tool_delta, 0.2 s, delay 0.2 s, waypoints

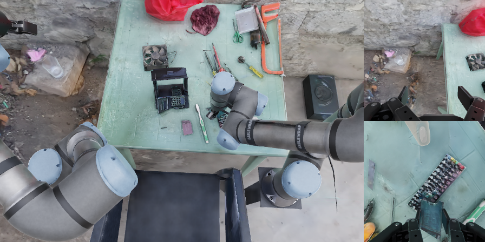R 169 1062 463, 8 99 9, -64 12 -76, 39. L -490 664 560, 1 86 51, 100 1 -3, 87. Camera 1108, 1 93 37, 100 -1 0

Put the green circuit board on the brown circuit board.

R499501492500500500488 L500500500500500500501
